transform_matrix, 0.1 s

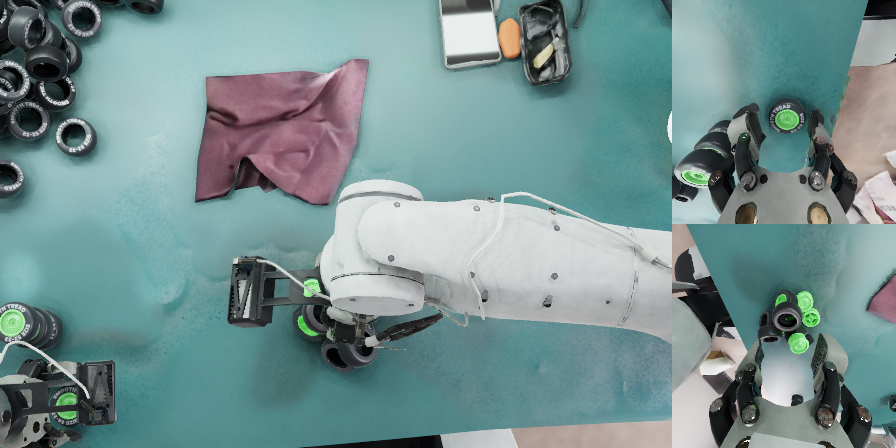R 269 12 109, -12 17 -98, 98 -13 -14, 68. L 181 351 20, 0 -27 -96, -100 0 0, 64. Camera 225 17 960, 16 -1 -99, -9 -100 0
right matrix: 0.152 0.981 -0.118 0.269 0.977 -0.131 0.167 0.012 0.148 -0.140 -0.979 0.109; gripper: 0.068
left matrix: -0.002 -1.000 -0.004 0.181 -0.963 0.003 -0.269 0.351 0.269 0.003 -0.963 0.020; gripper: 0.064

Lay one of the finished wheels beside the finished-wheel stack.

right matrix: 0.132 0.983 -0.129 0.266 0.981 -0.112 0.156 0.016 0.139 -0.147 -0.979 0.105; gripper: 0.067
left matrix: -0.002 -1.000 -0.003 0.181 -0.963 0.002 -0.269 0.351 0.269 0.002 -0.963 0.020; gripper: 0.066
